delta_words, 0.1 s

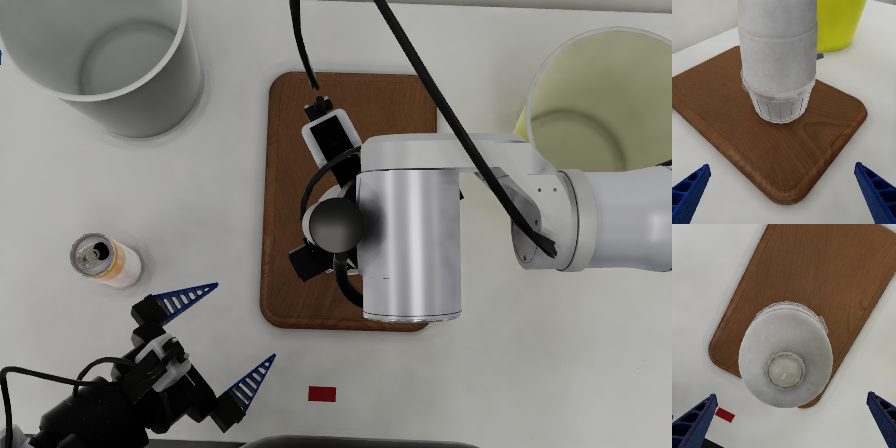R 29 798 141, -12 97 23, 88 0 47, 103. L -109 906 43, 71 37 59, 64 0 -77, 103. Camera 1034, 0 99 17, 100 0 0

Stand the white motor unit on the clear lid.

R right 9 up 24 near 8 tipaway 0 open 1 L tipaway 0 open 1
